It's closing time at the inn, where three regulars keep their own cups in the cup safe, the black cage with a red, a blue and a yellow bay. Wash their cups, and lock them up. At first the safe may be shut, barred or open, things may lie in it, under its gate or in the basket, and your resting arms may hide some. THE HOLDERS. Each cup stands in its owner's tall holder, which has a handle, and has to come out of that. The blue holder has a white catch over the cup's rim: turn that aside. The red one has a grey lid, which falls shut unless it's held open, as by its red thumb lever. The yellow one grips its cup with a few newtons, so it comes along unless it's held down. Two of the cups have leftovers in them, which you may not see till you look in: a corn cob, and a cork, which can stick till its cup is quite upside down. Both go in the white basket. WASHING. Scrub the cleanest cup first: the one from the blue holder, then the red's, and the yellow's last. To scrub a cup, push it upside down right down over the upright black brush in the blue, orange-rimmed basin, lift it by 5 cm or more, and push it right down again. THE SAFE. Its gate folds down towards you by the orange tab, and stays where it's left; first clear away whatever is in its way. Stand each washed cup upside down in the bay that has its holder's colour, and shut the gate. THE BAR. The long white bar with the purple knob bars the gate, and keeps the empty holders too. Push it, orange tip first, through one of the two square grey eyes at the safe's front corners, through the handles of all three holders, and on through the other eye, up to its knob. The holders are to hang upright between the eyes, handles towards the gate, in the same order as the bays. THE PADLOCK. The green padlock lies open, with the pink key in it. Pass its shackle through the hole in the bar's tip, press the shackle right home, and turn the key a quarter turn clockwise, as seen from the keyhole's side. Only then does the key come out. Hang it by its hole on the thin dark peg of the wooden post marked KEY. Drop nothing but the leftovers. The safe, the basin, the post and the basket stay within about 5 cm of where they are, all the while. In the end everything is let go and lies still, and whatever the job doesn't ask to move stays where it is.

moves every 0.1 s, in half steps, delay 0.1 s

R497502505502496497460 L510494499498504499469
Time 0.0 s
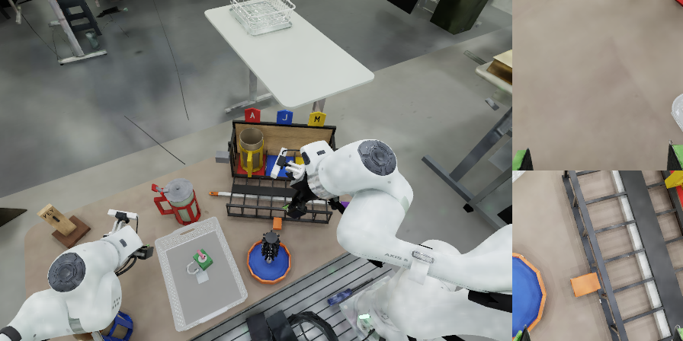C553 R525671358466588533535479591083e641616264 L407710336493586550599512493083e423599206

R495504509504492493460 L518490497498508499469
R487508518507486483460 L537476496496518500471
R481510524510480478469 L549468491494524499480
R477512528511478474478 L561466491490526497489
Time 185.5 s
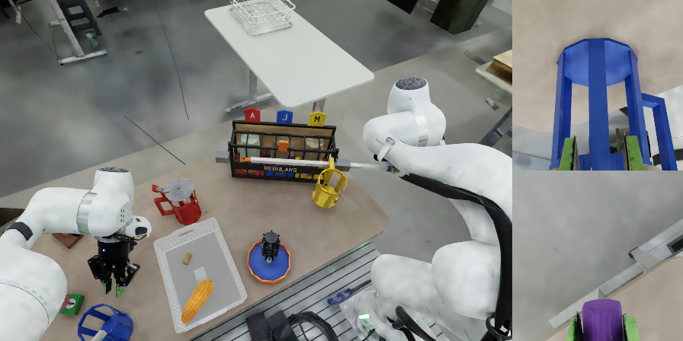C553 R619692396526597498491500400025e595602280 L404706297486579440597500477031e420603231

L491546464
L493526480
L495516485
L494514487
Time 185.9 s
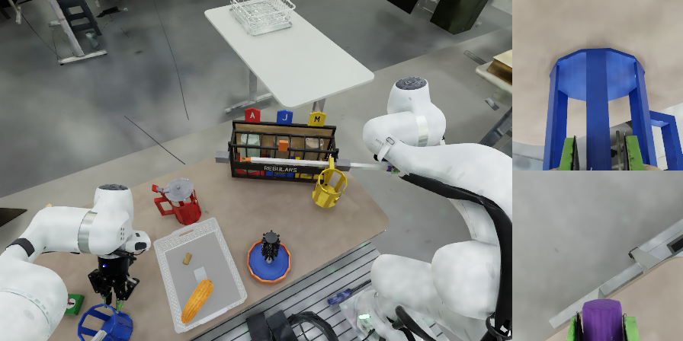C553 R619692396526597498491500400025e595602280 L402712292486579440597500477031e421603229

L495516485
L497510494
L498500499500500500469
L498498499500500500469
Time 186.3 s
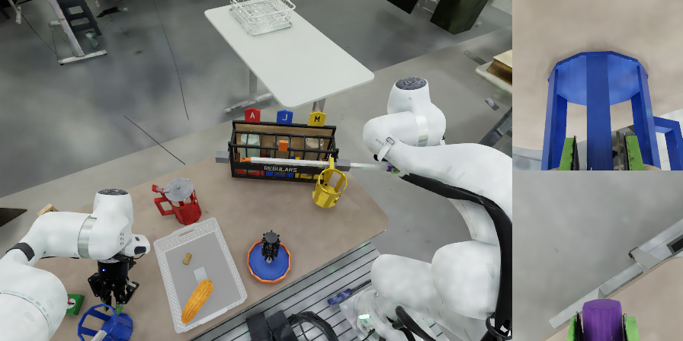C553 R619692396526597498491500400025e595602280 L402715291486579440597500477029e421602228

L499500497500500500471
L498500499500500500480
L498500499500500500484
L498500499500500500484
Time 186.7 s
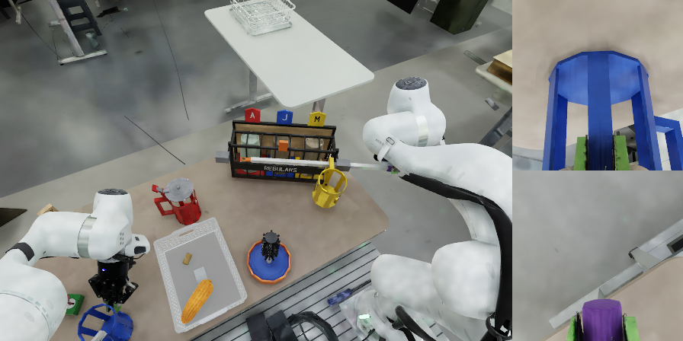C553 R619692396526597498491500400025e595602280 L402715291486579440597500477017e421602228

L498492499500500500484
L501486498
L501470498
L502462501
L502466501
L503478499
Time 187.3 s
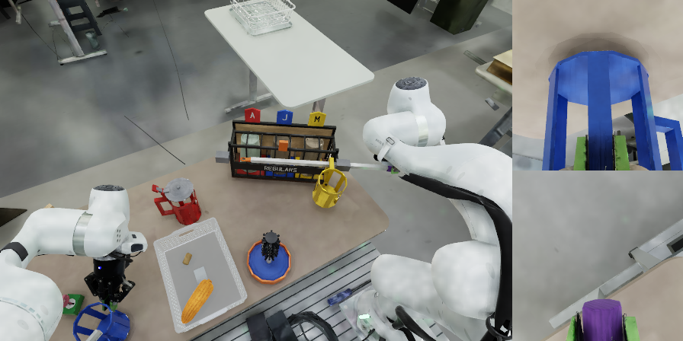C553 R619692396526597498491500400025e595602280 L401708291486579440597500477017e422602226

L503492499
L503496499
hold
hold
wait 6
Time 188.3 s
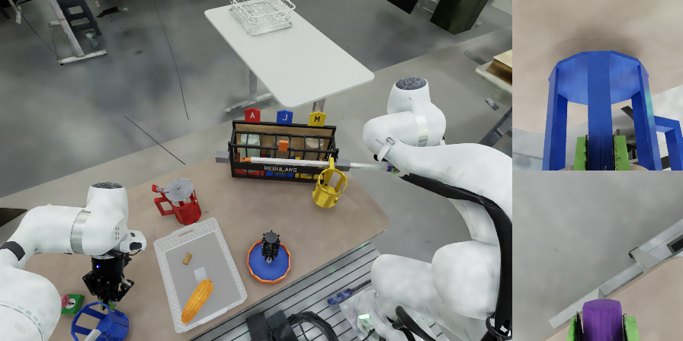C553 R619692396526597498491500400025e595602280 L402707290486579440597500477017e422602225

hold
L507492508502496501490
L513484517504490500490
L528466532509480501490
L536456542512472503490
L541446549514468504490
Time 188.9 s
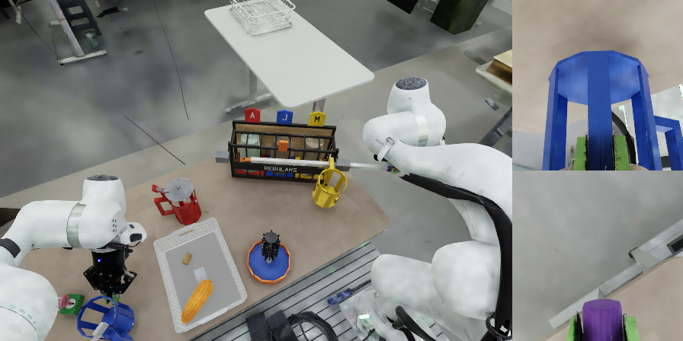C553 R619692396526597498491500400025e595602280 L406703295492582443599501488017e422602225

L543446550514466504490
L544446551515466502490
L543448550515466502490
L543448550514466504490
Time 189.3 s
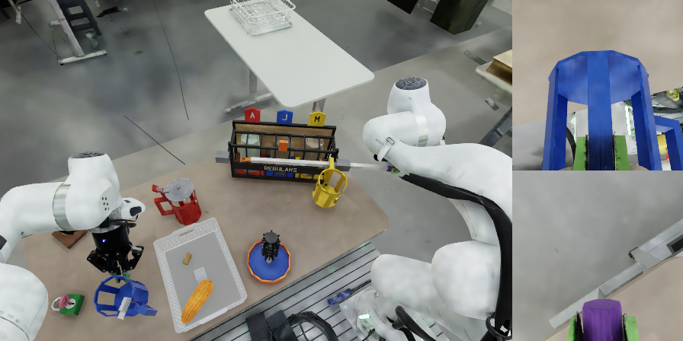C553 R619692396526597498491500400025e595602280 L415691306503588452599504514017e422601225

L543448550514466504490
L544454551512466503490
L543460550512464500490
L542478552508464498490
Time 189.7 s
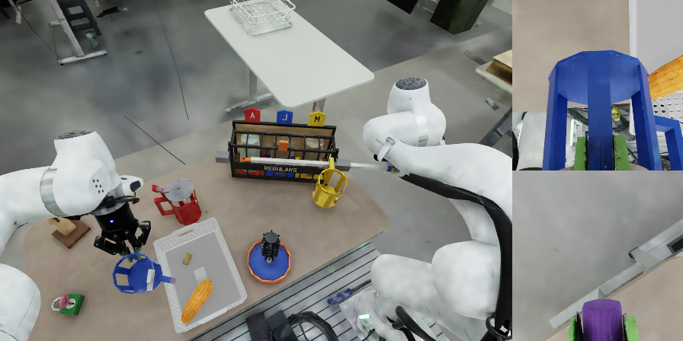C553 R619692396526597498491500400025e595602280 L424680317512592464592503539017e422601224

L541492554506464497490
L542504555505464496490
L542502552506464494490
L541502549504462493490
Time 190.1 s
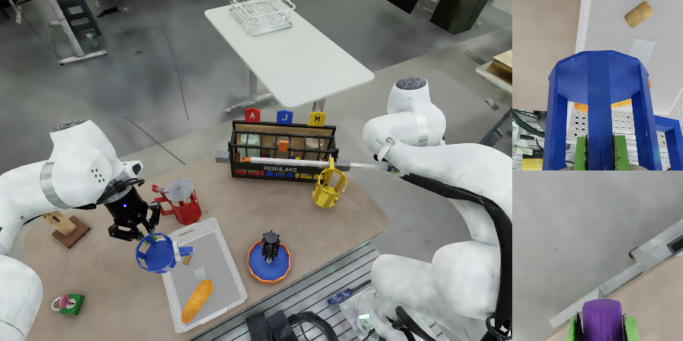C553 R619692396526597498491500400025e595602280 L432678327524593473578498562017e422602227

L540502551503462495490
L542504552503464495490
L542502552505464496490
L540502551506462494490
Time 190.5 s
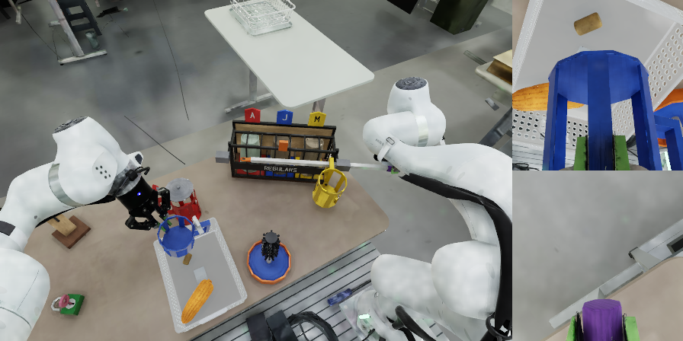C553 R619692396526597498491500400025e595602280 L441678338533593484558494581017e422603230

L540504551506462494490
L541510549502464492490
L541512549500464493490
L538518550497464489490
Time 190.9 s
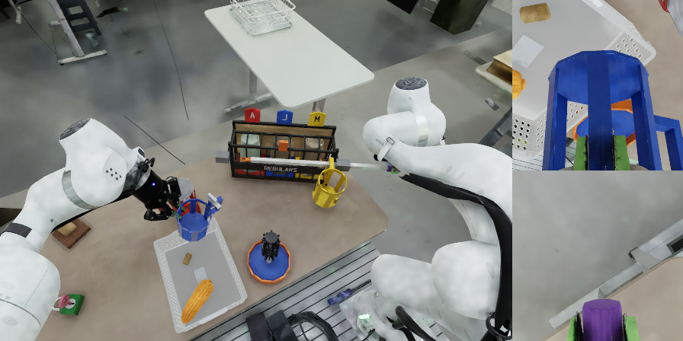C553 R619692396526597498491500400025e595602280 L449678348541591496533490594017e422603231

L538520550496464486490
L536522549496464486490
L538522550495464488490
L539520548495464488490
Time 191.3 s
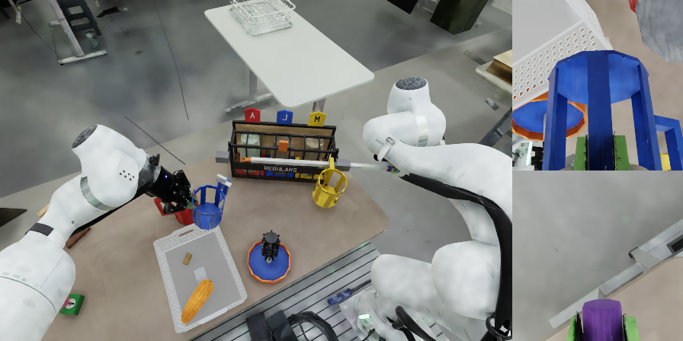C553 R619692396526597498491500400025e595602280 L457682358549587505506491599017e422605235

L539522548496466486490
L535522548498466487490
L532520540497470489490
L522514529497478494490
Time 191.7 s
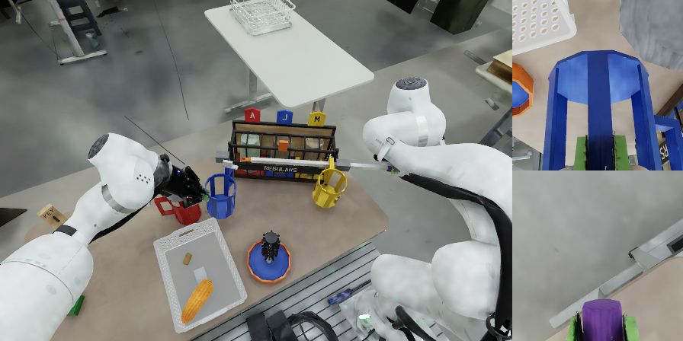C553 R619692396526597498491500400025e595602280 L466687368554582516478495597017e422607240

L516510523499482495490
L514506524499484495490
L516508521499486495490
L513508517500488496490
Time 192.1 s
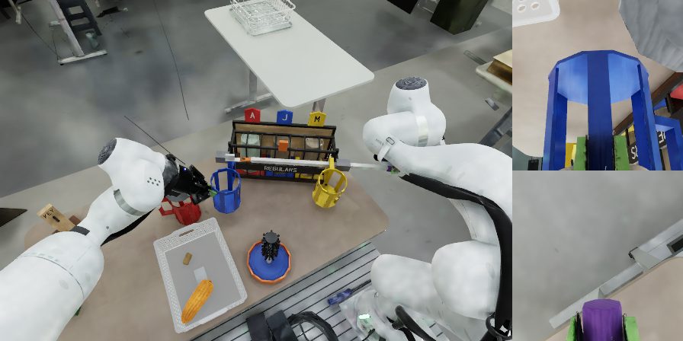C553 R619692396526597498491500400025e595602280 L469688372555581520468498595017e423608242

L509506517500490496490
L507506511499494497490
L505506512499494497490
L506504513499490497490
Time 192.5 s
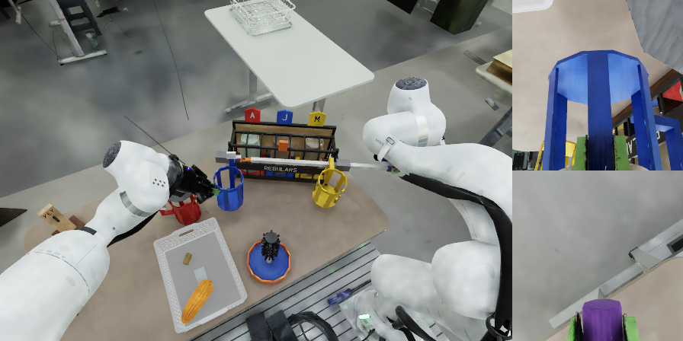C553 R619692396526597498491500400025e595602280 L470690374556580523462499593017e423608243

L511506513499490497490
L508504509501494498490
L501502505
L498500503
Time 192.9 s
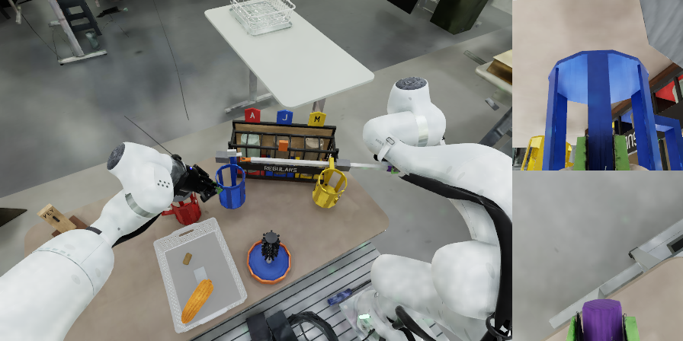C553 R619692396526597498491500400025e595602280 L472690376556579525458500591017e423609244

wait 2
L499502509
L500504516
L502508532
L505510542501498498490
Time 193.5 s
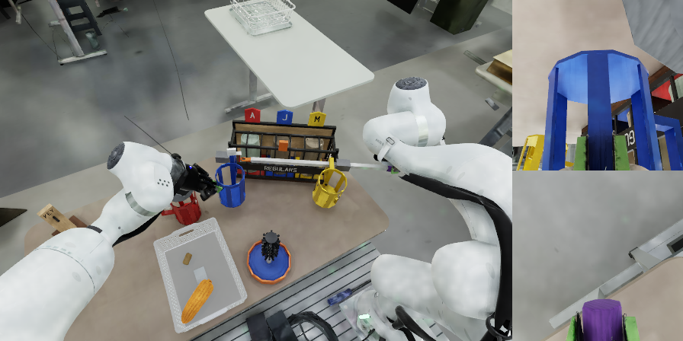C553 R619692396526597498491500400025e595602280 L472691379556579526458500591017e423610247

L511510545
L515512541
L531508527
L544508516
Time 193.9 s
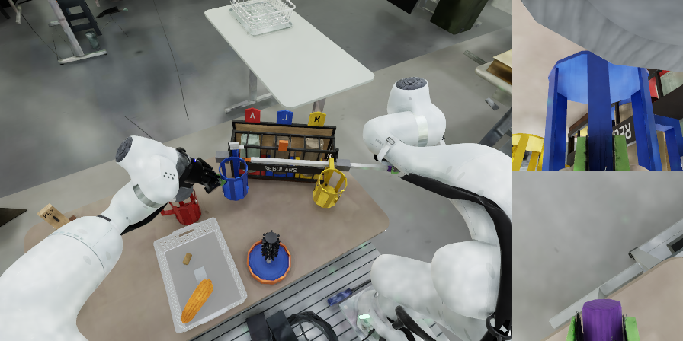C553 R619692396526597498491500400025e595602280 L475693386557578527458500591017e423614253

L556506503
L560504500
L561504498
L561506498
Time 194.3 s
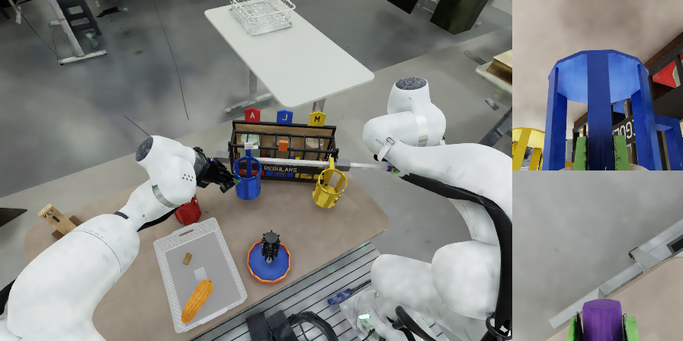C553 R619692396526597498491500400025e595602280 L487694386557578526458500591017e427616255

L562506497
L562506497
L563504499
L561506498
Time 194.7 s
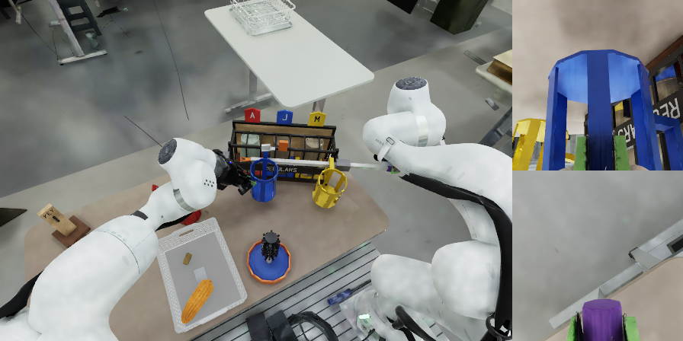C553 R619692396526597498491500400025e595602280 L501695384557578526458500591017e431617256

L561506498
L561504498
L562504501
L560504500
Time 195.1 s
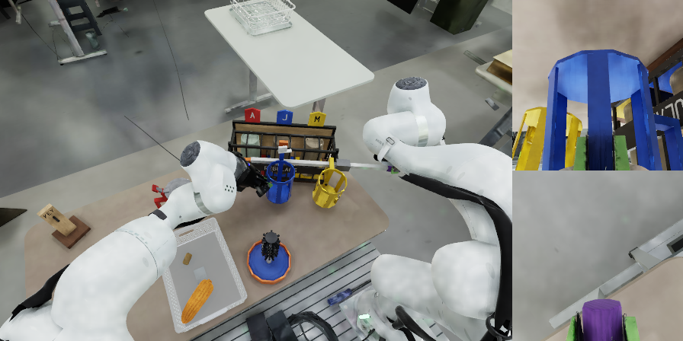C553 R619692396526597498491500400025e595602280 L516695383557578526458500591017e436620258

L534504501
L527504502
L524506502
L535506500
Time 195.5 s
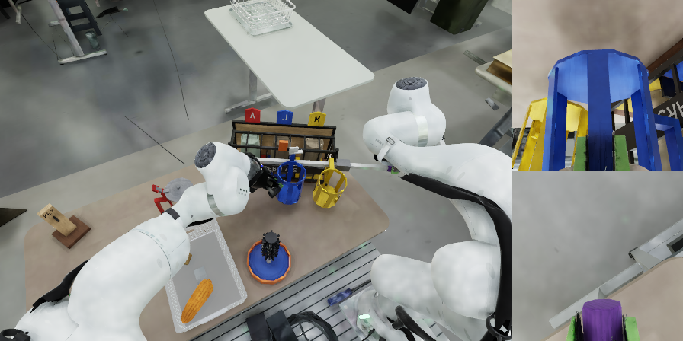C553 R619692396526597498491500400025e595602280 L522696383557578526458500591017e439621259

L521504503
L511504504
L512506503
L519508499
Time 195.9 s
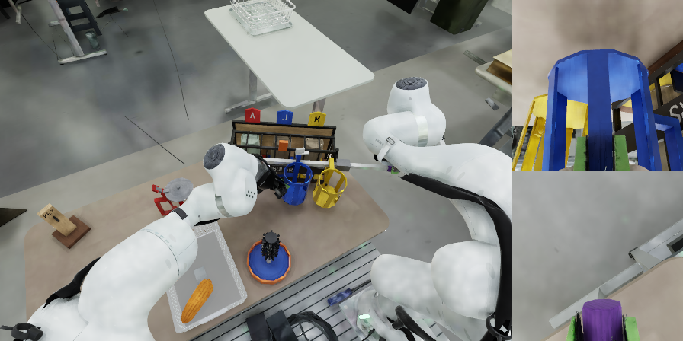C553 R619692396526597498491500400025e595602280 L527697382557578526458500591017e441623260

L515506502
L510504503
L510506503
L512506503
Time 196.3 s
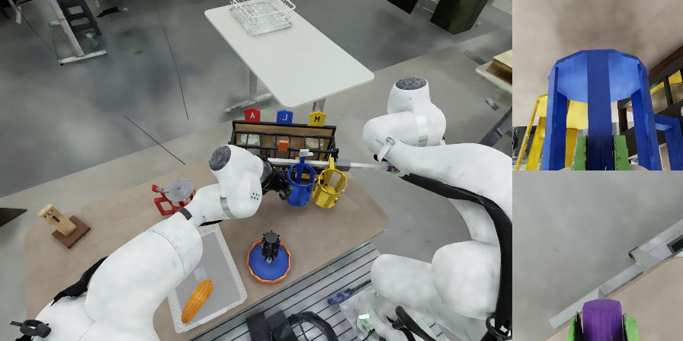C553 R619692396526597498491500400025e595602280 L530698382557578526458500591017e442624261

L508506502
L501504503
L496504502
L497504501
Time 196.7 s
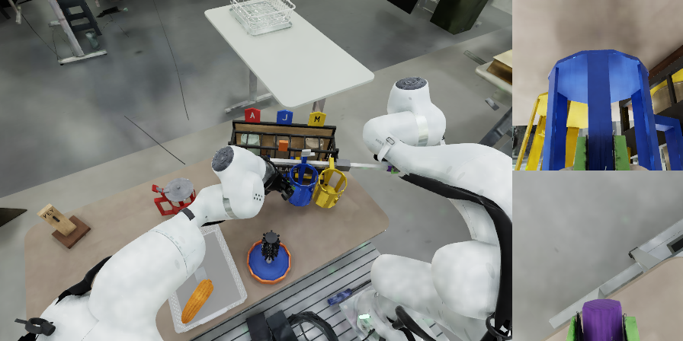C553 R619692397526597498491500400025e595602280 L532698382557578527458500591017e443624261

hold
hold
hold
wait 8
L500500500501500498515
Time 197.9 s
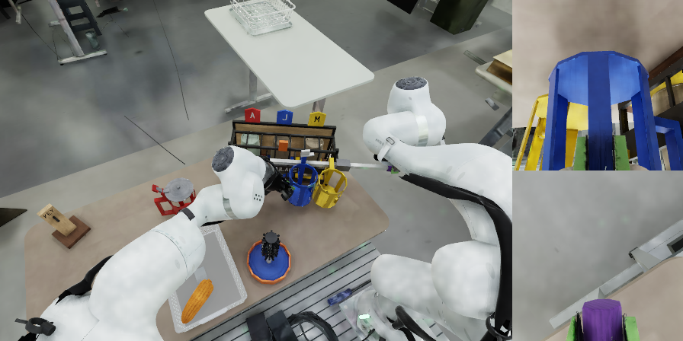C553 R619692397526597498491500400025e595602280 L531699382556578527457500590017e443624261

L500500500501500498515
L500500500501500498515
L502494501501500498508
L493480496
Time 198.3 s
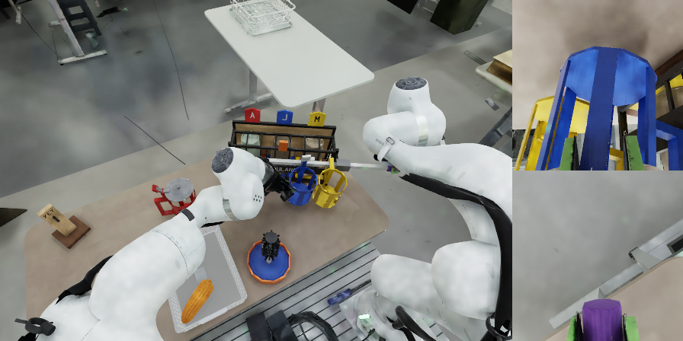C553 R619692396526597498491500400025e595602280 L531699382556578527457500590032e443624260

L482470492
L462460482500504504500
L450460475501508510500
L441478477504516521500
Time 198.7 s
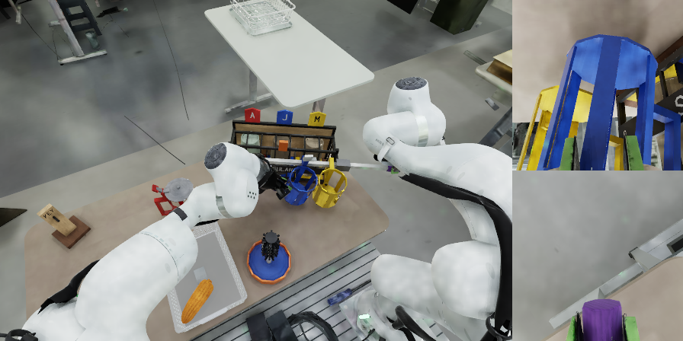C553 R619692396526597498491500400025e595602280 L526693380556579527459498591031e441620258

L442498480506520526500
L446510485504522528500
L445510487506522529500
L444508486507522532500
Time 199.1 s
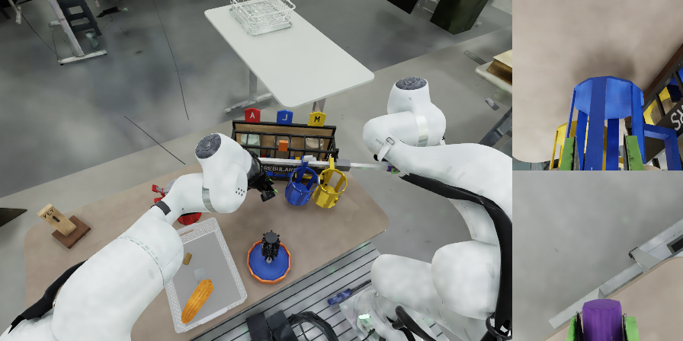C553 R619692396526597498491500400025e595602280 L512692376542588522477487596031e438616253

L446510485507522532500
L446512485505522531500
L444510486506522529500
L442508485506522529500
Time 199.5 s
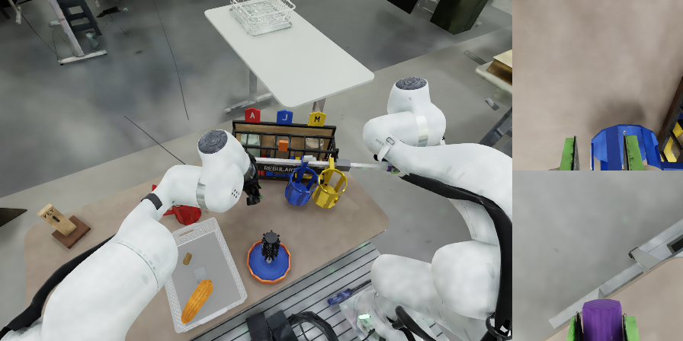C553 R619692396526597498491500400025e595602280 L502694374527594520495480598031e438614251

L445508484508522530500
L445508484507524532500
L445508484507524532500
L444508486506522529500
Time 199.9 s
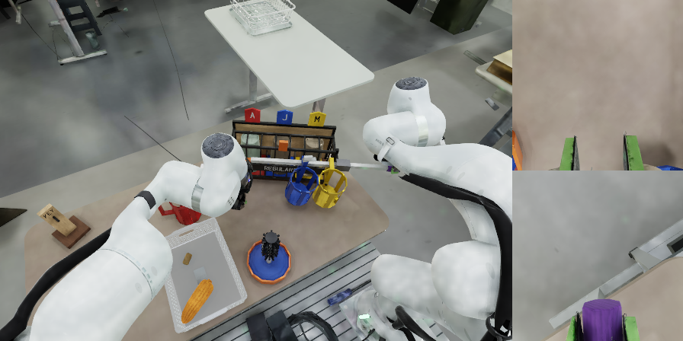C553 R619692396526597498491500400025e595602280 L491696370509597522518477596031e437612247

L444508486506522529500
L444510486508522530500
L444508486508522530500
L446508485508524530500
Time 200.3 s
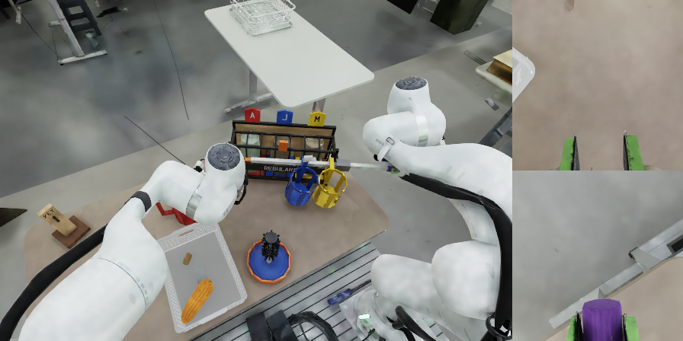C553 R619692396526597498491500400025e595602280 L478698367490596527542479589031e436609242

L443508487508524530500
L445508487509522528500
L445508487509522528500
L447506488507522527500
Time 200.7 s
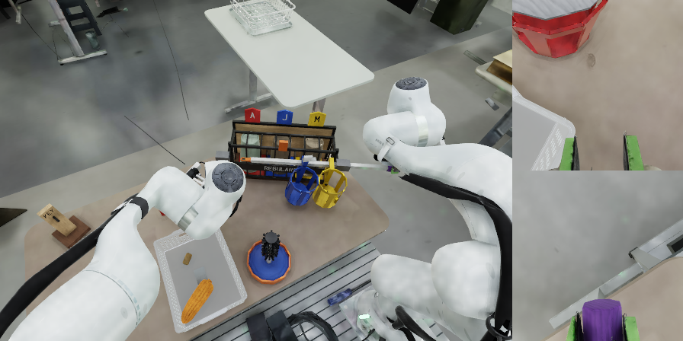C553 R619692396526597498491500400025e595602280 L467699365477591534558485580031e435607238

L453506489507520525500
L467504493505514519500
L475504492504512514500
L478502494505510512500
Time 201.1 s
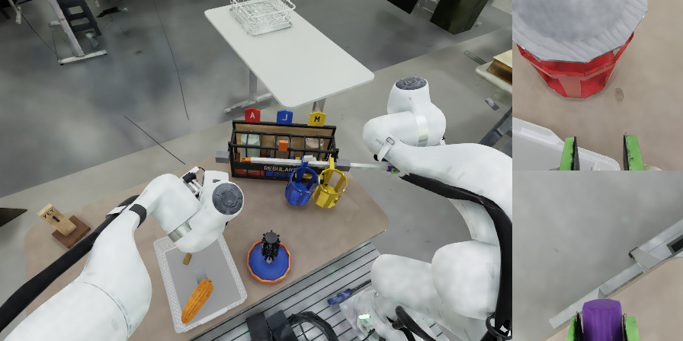C553 R619692396526597498491500400025e595602280 L458700363466585541571494570031e433605233

L478502494503508511500
L481502496504506509500
L485500498502506508500
L490500497501504505500
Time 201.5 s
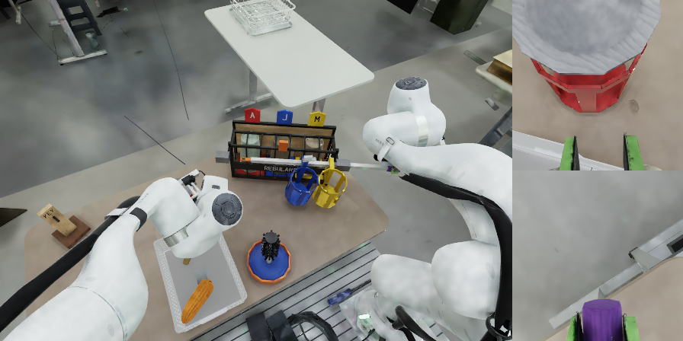C553 R619692396526597498491500400025e595602280 L454701362463582544574497567031e432604232

L490500497501504505500
L488502497503506506500
L486502496503506506500
L492500498
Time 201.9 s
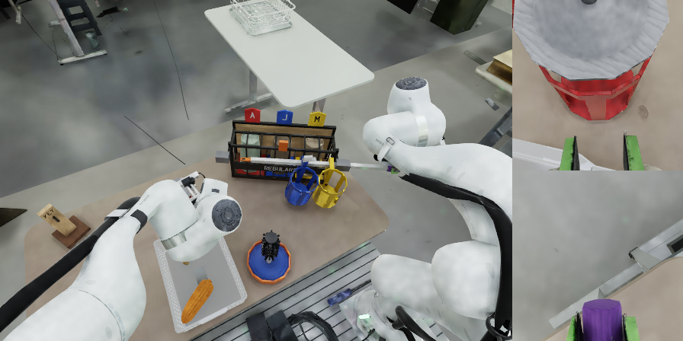C553 R619692396526597498491500400025e595602280 L452701361461580546577500564031e432604231

hold
hold
hold
L497506505
L492514509
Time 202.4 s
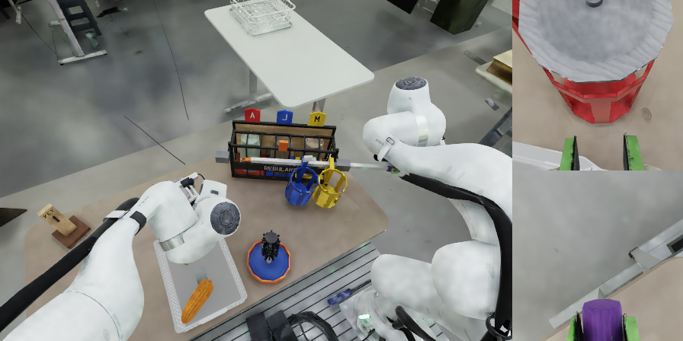C553 R619692396526597498491500400025e595602280 L451701361461579547577500563031e431604231

L486530520
L479540527
L477546531500498500500
L477544531
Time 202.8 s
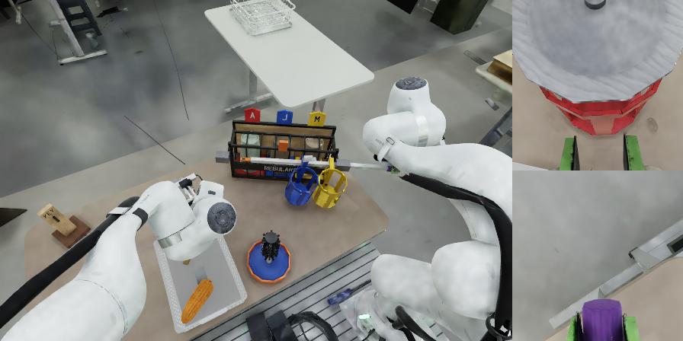C553 R619692396526597498491500400025e595602280 L447709365461579547577500564031e432606236

L489524519
L494514515
L491512511
L491516511
